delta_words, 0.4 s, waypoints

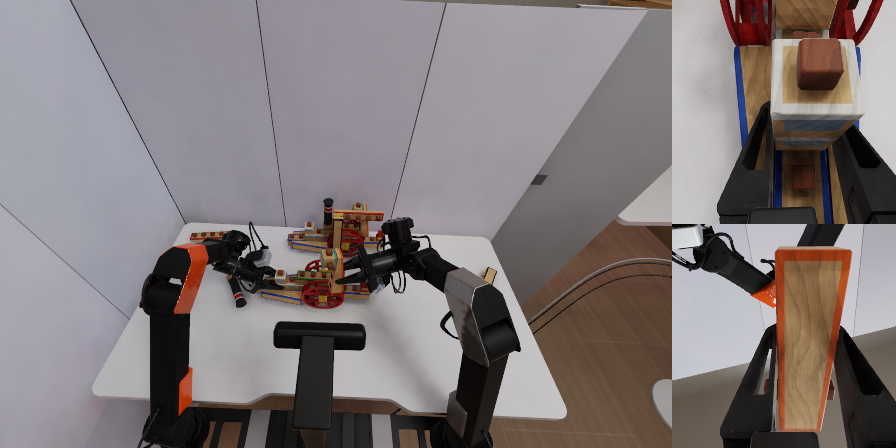R 26 574 382, -96 13 -24, 23 -10 -97, 31. L -139 745 464, 86 50 -4, -3 -2 -100, 32. Camera 808, 3 72 70, 100 -4 0

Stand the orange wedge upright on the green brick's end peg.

R right 42 down 65 away 50 tipaway 4 cw 9 tipright 4 close 31 L right 0 close 32
